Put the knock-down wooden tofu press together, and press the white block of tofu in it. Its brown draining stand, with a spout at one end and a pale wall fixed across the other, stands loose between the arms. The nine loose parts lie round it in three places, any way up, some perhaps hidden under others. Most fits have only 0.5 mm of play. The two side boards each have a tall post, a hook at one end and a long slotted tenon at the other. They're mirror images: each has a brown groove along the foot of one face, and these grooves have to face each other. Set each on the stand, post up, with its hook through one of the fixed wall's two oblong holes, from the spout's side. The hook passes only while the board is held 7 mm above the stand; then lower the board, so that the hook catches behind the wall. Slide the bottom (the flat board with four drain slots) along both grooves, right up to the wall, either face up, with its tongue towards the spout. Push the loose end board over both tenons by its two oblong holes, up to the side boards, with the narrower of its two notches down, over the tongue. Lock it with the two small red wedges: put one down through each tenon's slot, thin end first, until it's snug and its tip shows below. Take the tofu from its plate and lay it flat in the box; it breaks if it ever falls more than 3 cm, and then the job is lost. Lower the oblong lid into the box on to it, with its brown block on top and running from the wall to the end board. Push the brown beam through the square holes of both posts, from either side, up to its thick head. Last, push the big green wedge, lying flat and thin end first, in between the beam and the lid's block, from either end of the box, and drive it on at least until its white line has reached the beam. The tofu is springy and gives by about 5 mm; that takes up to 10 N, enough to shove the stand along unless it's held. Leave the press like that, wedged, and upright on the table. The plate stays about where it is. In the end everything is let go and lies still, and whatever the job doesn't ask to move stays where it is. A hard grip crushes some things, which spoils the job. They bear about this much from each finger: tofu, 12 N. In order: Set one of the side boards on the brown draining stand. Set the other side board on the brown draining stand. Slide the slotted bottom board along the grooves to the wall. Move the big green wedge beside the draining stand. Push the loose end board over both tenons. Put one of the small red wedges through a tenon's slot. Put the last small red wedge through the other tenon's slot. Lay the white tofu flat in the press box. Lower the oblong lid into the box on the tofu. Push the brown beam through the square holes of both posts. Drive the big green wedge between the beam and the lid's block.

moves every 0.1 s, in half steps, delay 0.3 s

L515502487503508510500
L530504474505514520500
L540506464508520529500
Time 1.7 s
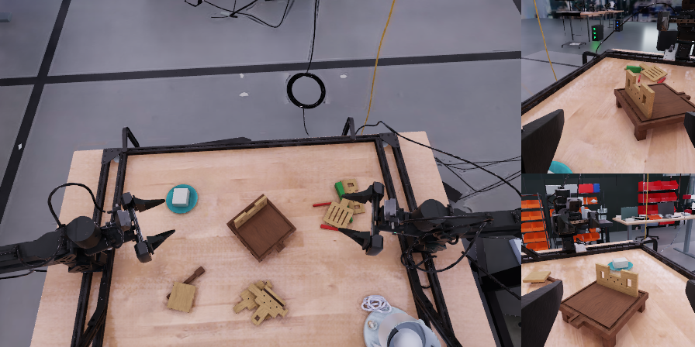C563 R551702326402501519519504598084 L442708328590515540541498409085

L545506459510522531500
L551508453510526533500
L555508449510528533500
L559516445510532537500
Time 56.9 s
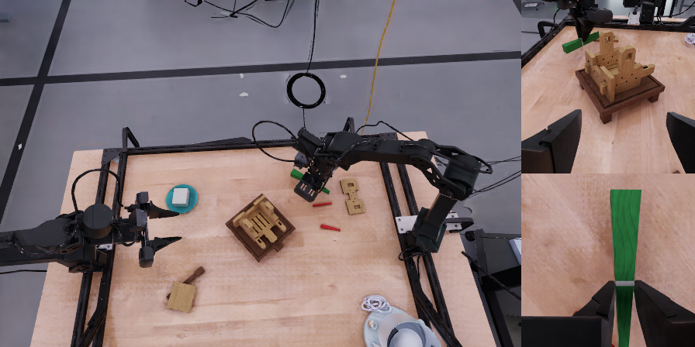C563 R535737366481598511548500588012 L450707320591538519521499402060

R479546509502488502490
R500542502
R500524502
R502508500
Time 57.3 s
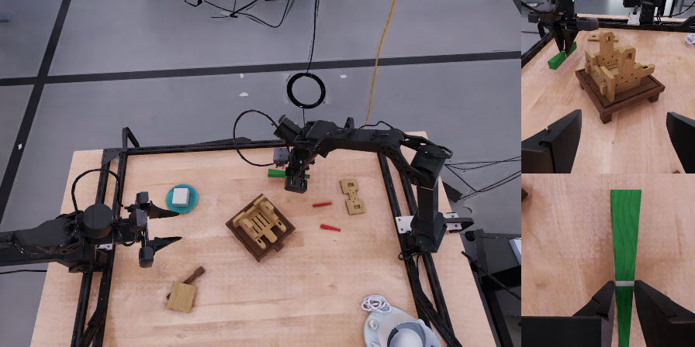C563 R522741372474596504511499599012 L450707320591538519521499402060

hold
hold
hold
hold
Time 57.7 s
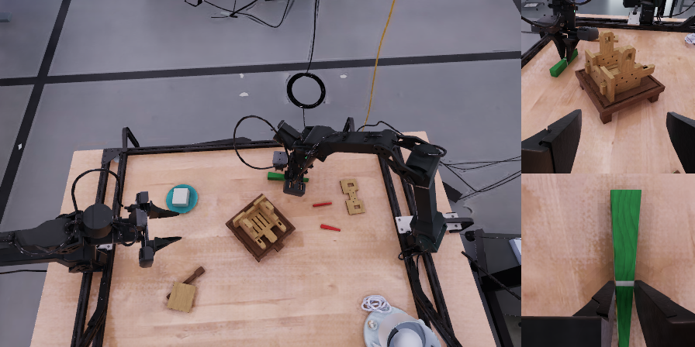C563 R522746372474596504512499599012 L450707320591538519521499402060

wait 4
R500502500500500500514
R500502500500500500511
R500500500500500500509
hold
hold
hold
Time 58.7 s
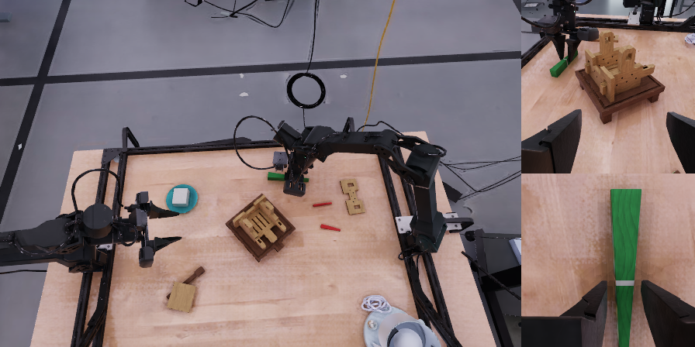C563 R522746372474596504512499599021 L450707320591538519521499402060

R500486500
R502472498
R514452499
R524438501500498500500
R565456512500492498513
R603484518500486496513
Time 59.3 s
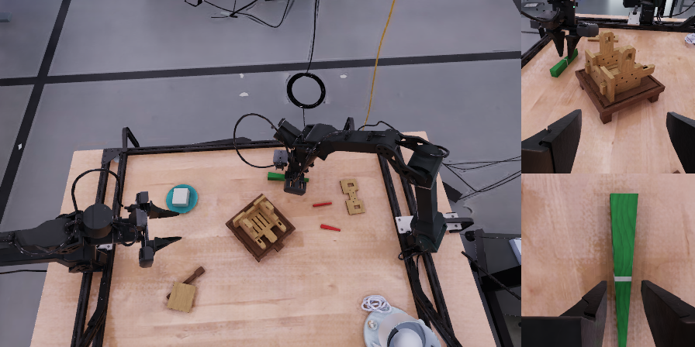C563 R523742372474596504512499599022 L450707320591538519521499402060

R625504516498484494518
R624502507500482496511
R623508491498482496515
R621510485498482498510
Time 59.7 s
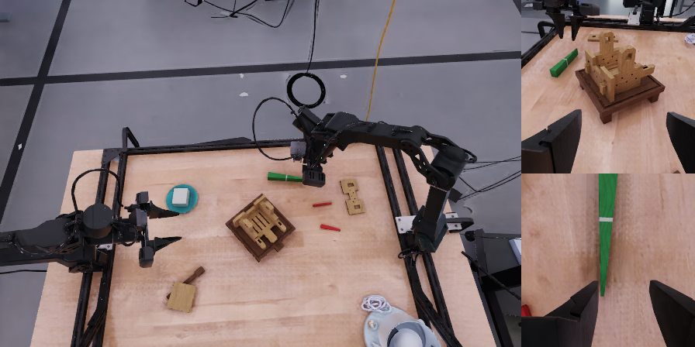C563 R538735375475597503506499600035 L450707320591538519521499402060

R614514473498484500506
R606516466498484502500
R578514469498486502500
R550512475500490502500
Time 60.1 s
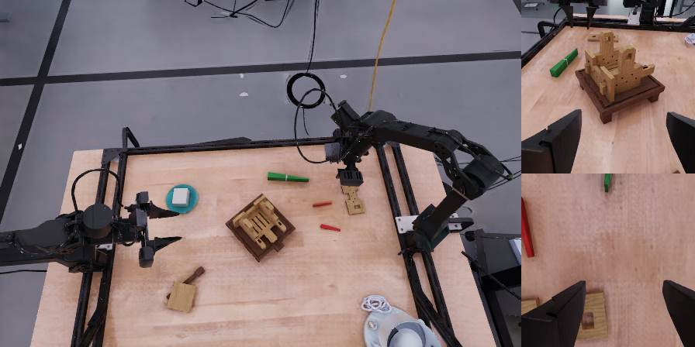C563 R562736373476597499494499600052 L450707320591538519521499402060

R525506483
R517504489
R508500496
hold
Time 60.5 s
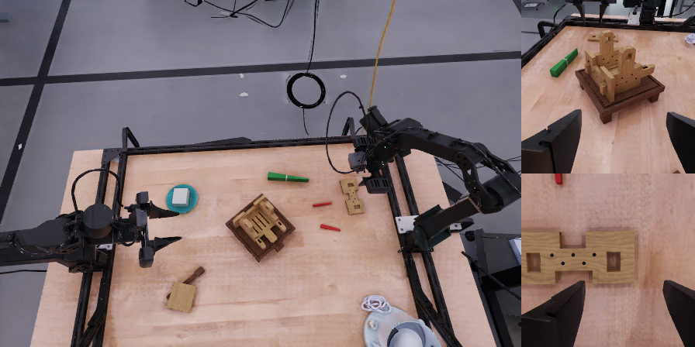C563 R575738368475597497486500599052 L450707320591538519521499402060

hold
hold
hold
R496522500
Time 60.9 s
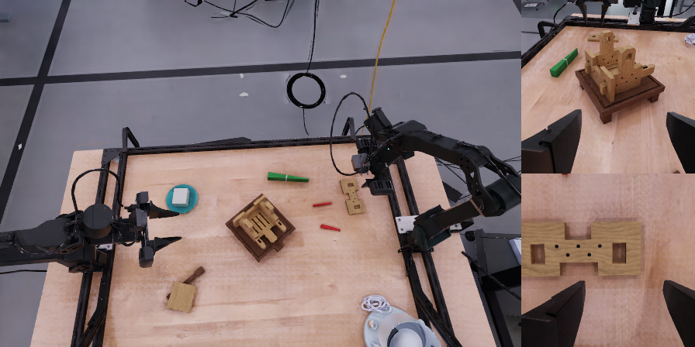C563 R578738367475597497486500599052 L450707320591538519521499402060

R492544500
R492550498
R494544500
R496528500
R498514500
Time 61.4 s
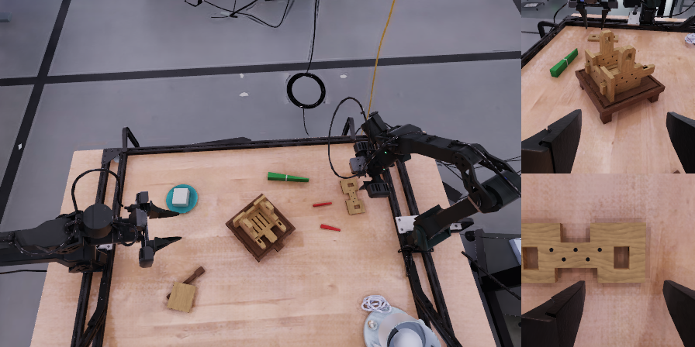C563 R577742367475597497486500599052 L450707320591538519521499402060

R498504502500498500476
R500502500500498500476
R500500502502498500484
R500500500500500500489
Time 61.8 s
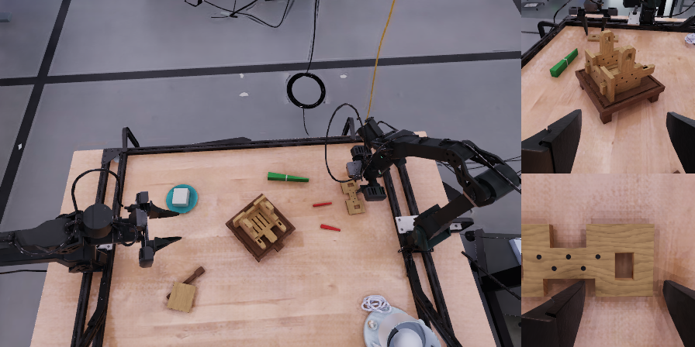C563 R576748366474597497486500599052 L450707320591538519521499402060

R500500500500500500489
R500500500500500500489
R500476500
R500452500
R500448500
R500456500
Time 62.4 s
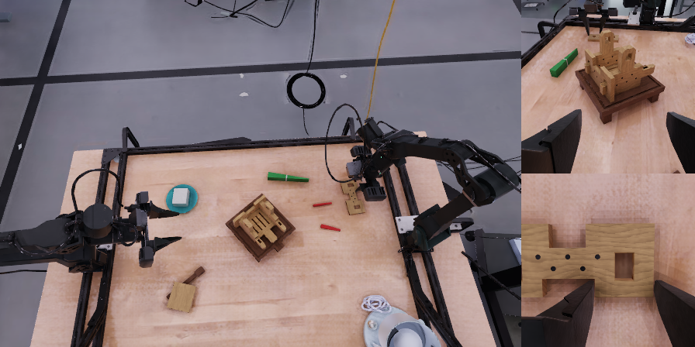C563 R576748367474597497485500599040 L450707320591538519521499402060

R500476500
R500492500
R500500500
hold
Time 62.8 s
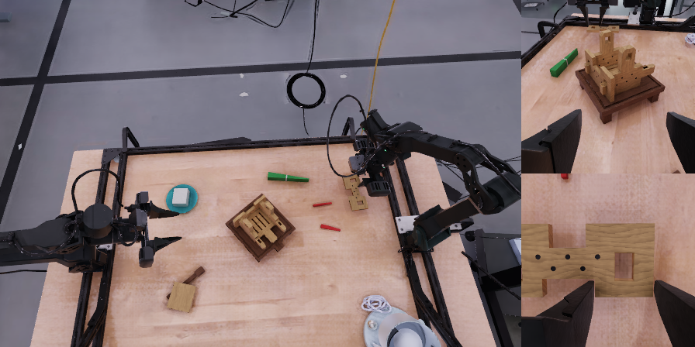C563 R576739366475597496485500599040 L450707320591538519521499402060

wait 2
R491494491506490496490
R479488481513480491490
R464482464523462483490
R455476457529452480490
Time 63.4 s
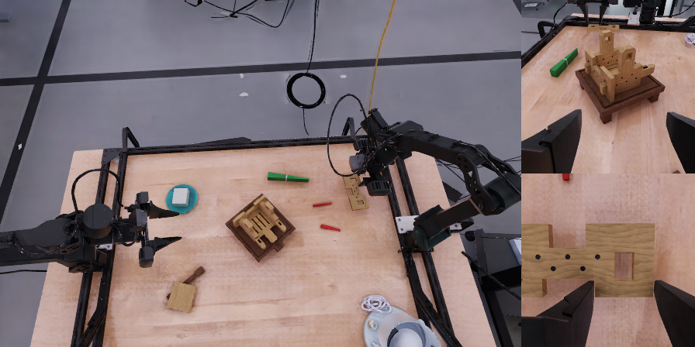C563 R576738366475597496484499599040 L450707320591538519521499402060

R447472453535446480490
R447472451535448480490
R445476449537446480490
R443474448539446482490
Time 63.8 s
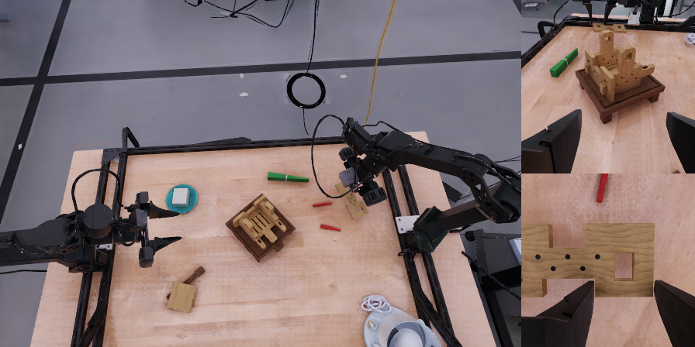C563 R568735359485599507457487589040 L450707320591538519521499402060

R439476444543442481490
R433476442545440481490
R426476435551438483490
R422478431555436483490
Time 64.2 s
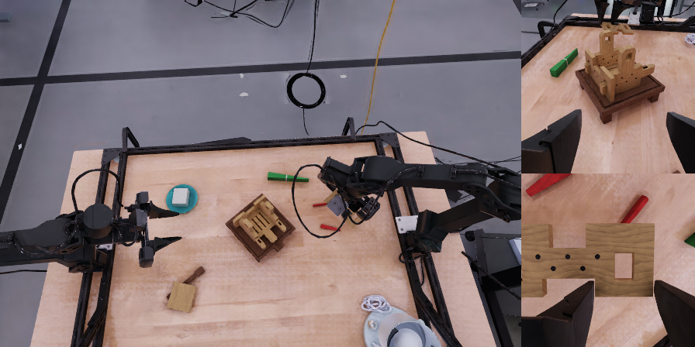C563 R557730349491595529425475561040 L450707320591538519521499402060

R415480423561434486490
R409484422563434488490
R407488418565436492490
R405492418564440496490
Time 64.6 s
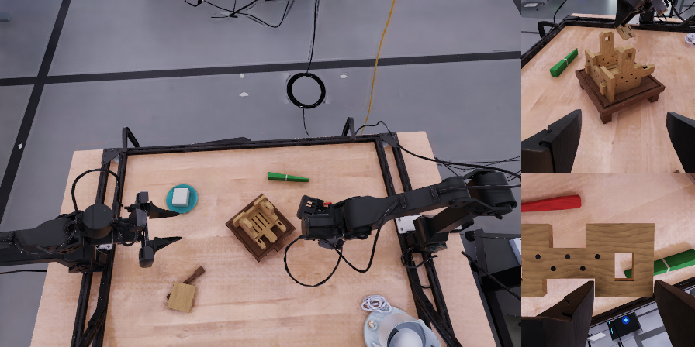C563 R542726335484581556405473512040 L450707320591538519521499402060

R407498416564444500490
R407500416564450504490
R420506437552462505490
R434512458538474506490
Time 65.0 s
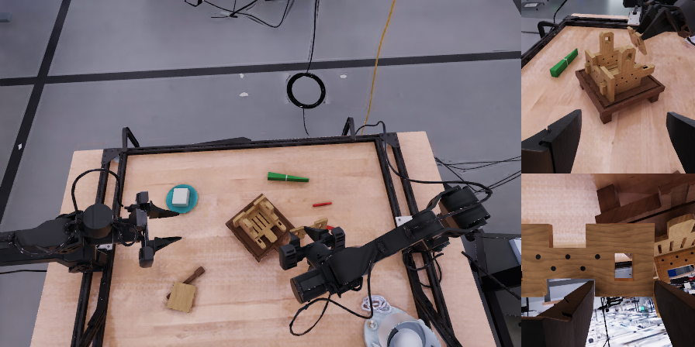C563 R523724319457553573410485459040 L450707320591538519521499402060

R457514489520488503490
R473512508508496500490
R489508513
R498506504
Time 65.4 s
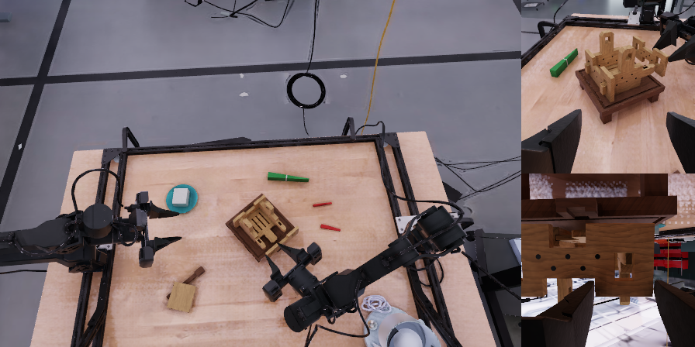C563 R507726308437528573424499435040 L450707320591538519521499402060

hold
hold
hold
hold
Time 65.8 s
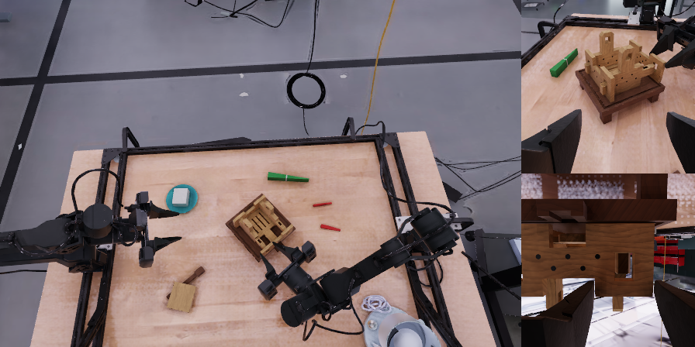C563 R505727310437526573425501434040 L450707320591538519521499402060

R498502502
R496500504
R496500504
R494498504
R496500504
R496500506
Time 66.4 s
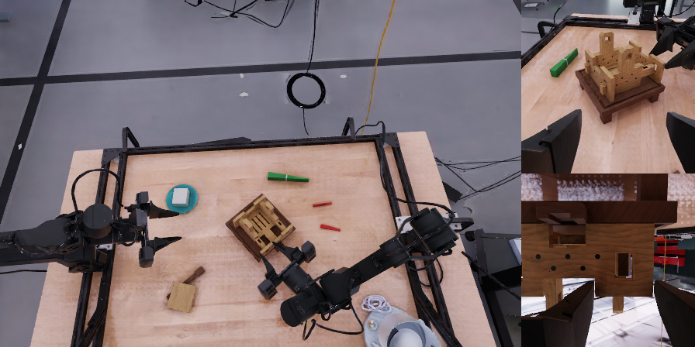C563 R505728310437527573425501434040 L450707320591538519521499402060

R494498506
R496500506
R498500504
hold
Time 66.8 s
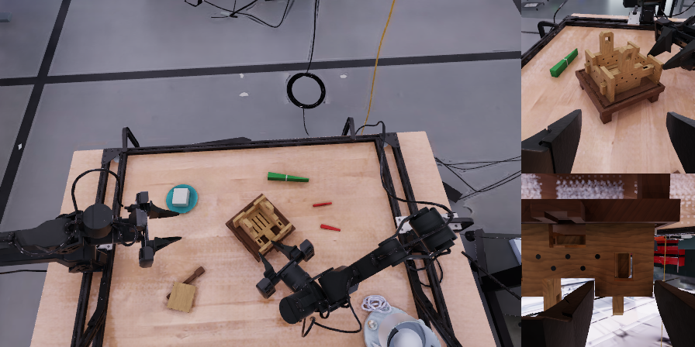C563 R504728311437527573425501434040 L450707320591538519521499402060

hold
hold
R496500504
R491500509
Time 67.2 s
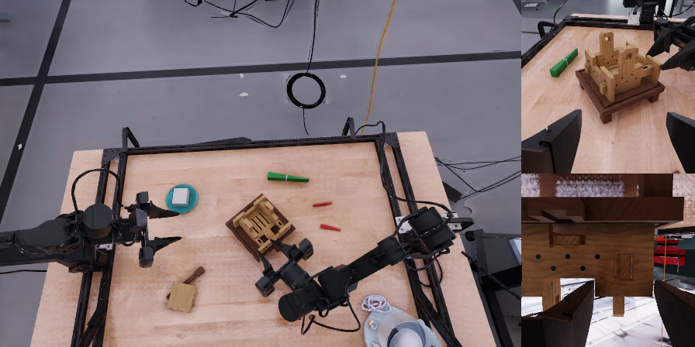C563 R503728312437526573425501434040 L450707320591538519521499402060

R487498511500500502490
R487498511
R489500513
R487500513
R489498513
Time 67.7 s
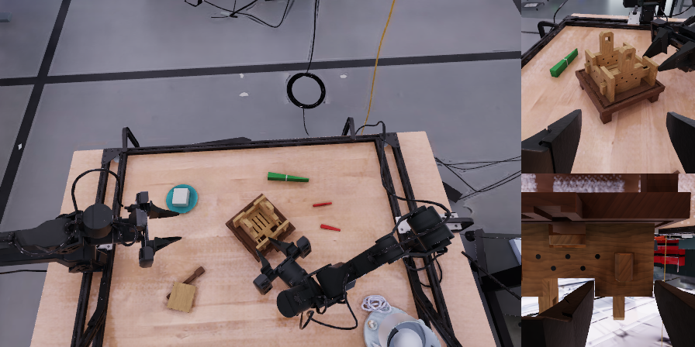C563 R502728314437526573425500434040 L450707320591538519521499402060

R489500511
R492500508
R492498508
R494498502
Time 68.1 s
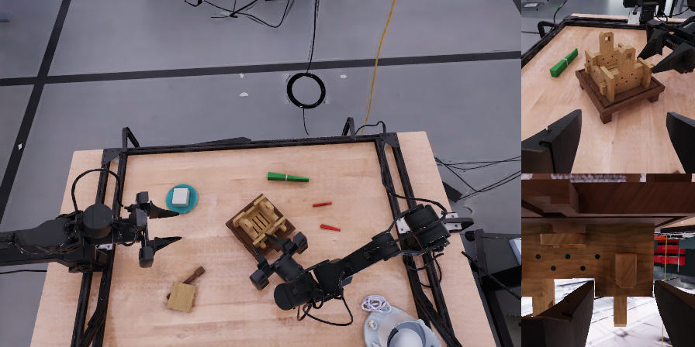C563 R500728316437526573425500434040 L450707320591538519521499402060

hold
hold
hold
hold
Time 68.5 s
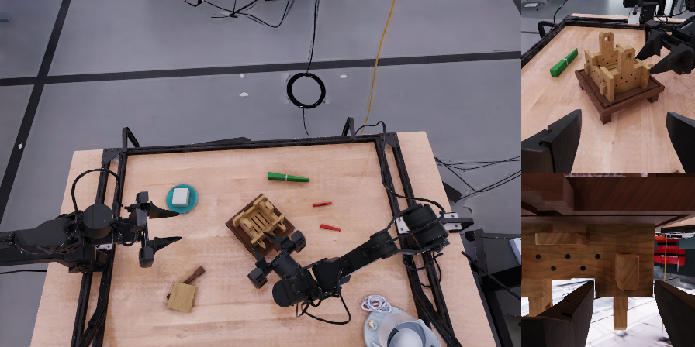C563 R499728317436526573425501434040 L450707320591538519521499402060

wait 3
R500500502500500500514
R500500500500500500509
R500500500500500500506
hold
hold
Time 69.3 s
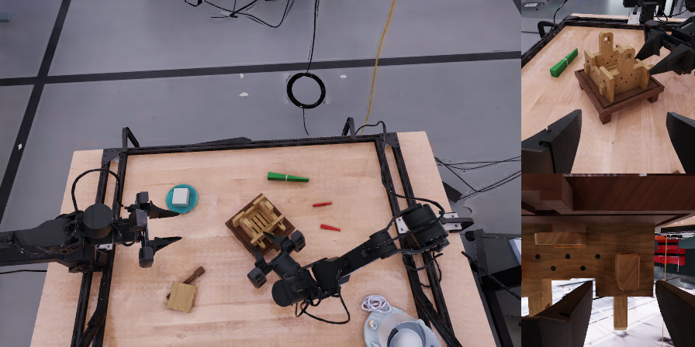C563 R498728318437526573425500434045 L450707320591538519521499402060

hold
R511496489
R520492475
R542474466494502500500
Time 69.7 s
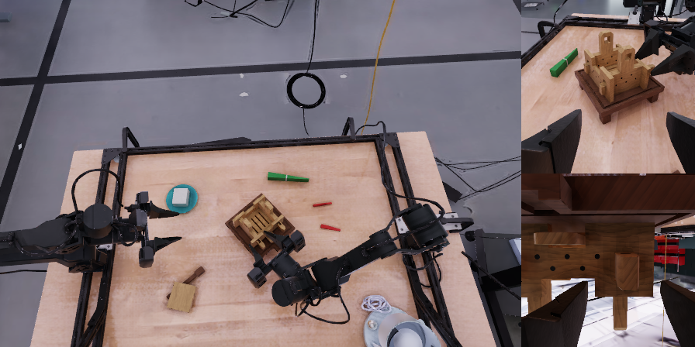C563 R498728317436526573425500434048 L450707320591538519521499402060

R560458470490504499500
R576430497474512500493
R583414523462520502493
R588408543452530503490
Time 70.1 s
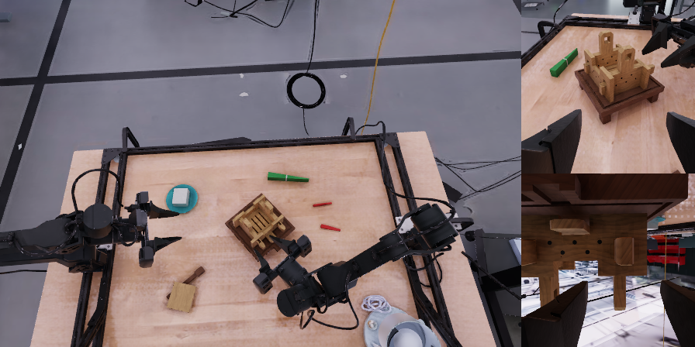C563 R504724313437528573424499435048 L450707320591538519521499402060

R590414543448536503493
R593428550440552504489
R595442558434564504492
R580478561434576504489
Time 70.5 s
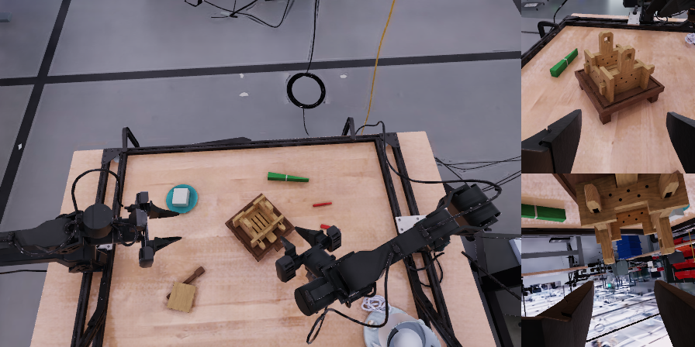C563 R521707317448546572415482450038 L450707320591538519521499402060

R567508558438582504492
R547548557444588503492
R533570556450592501495
R517596555456592497500
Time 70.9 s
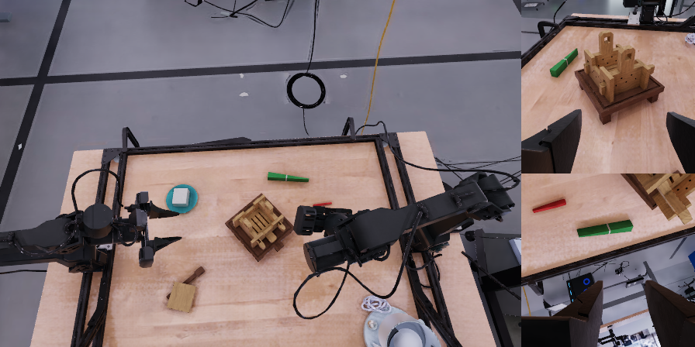C563 R538698328479575562405469506025 L450707320591538519521499402060

R509610555460594496500
R501620548466588492500
R493620542473582490500
R492588530482558493500
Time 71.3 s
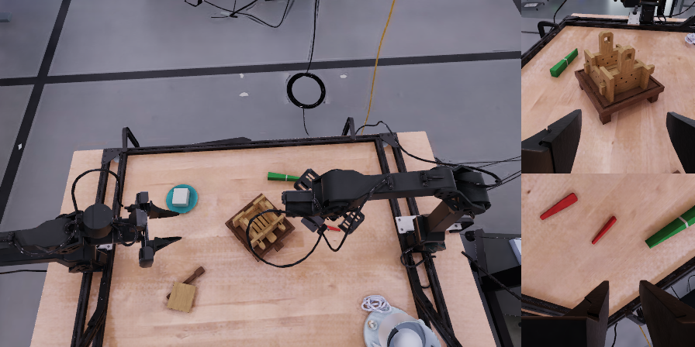C563 R543709338508591540426478564019 L450707320591538519521499402060

R493556520490536495500
R493532510496518498500
R498522506496512498500
R498516504498508500500
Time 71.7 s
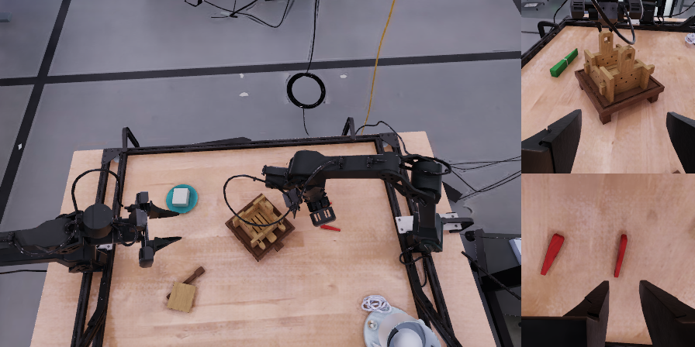C563 R542733347528595511473497596019 L450707320591538519521499402060

R498516504498508500500
R498510502
R500504502
hold
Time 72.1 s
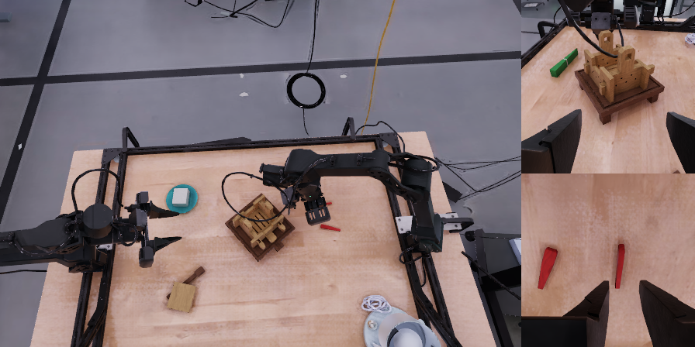C563 R542737348531595507480499598019 L450707320591538519521499402060

hold
hold
R500522498496500506500
R498542498493498514500
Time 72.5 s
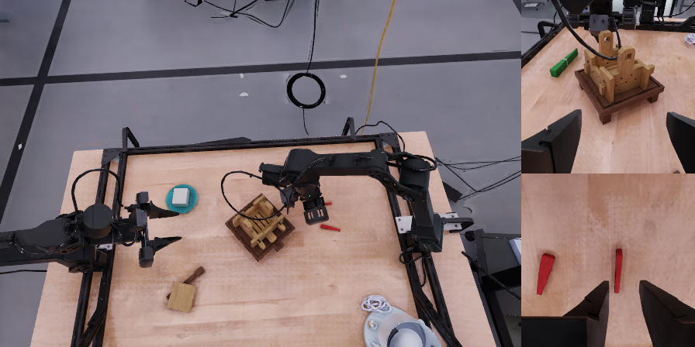C563 R542738349530595506482499598019 L450707320591538519521499402060

R500544498495498512500
R502534500
R504516498500500500481
R500506498500500500481
R500500500500500500492
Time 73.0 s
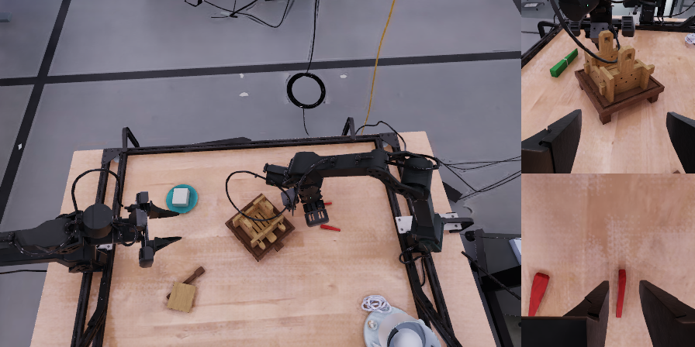C563 R542745348524597503482501598019 L450707320591538519521499402060

hold
hold
hold
R500476500
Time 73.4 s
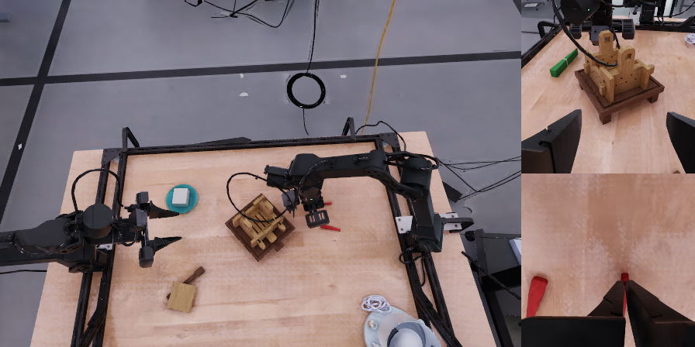C563 R542746348524597503482501598000 L450707320591538519521499402060

R500452500
R500448500
R500456500
R502476500
R502492500
hold
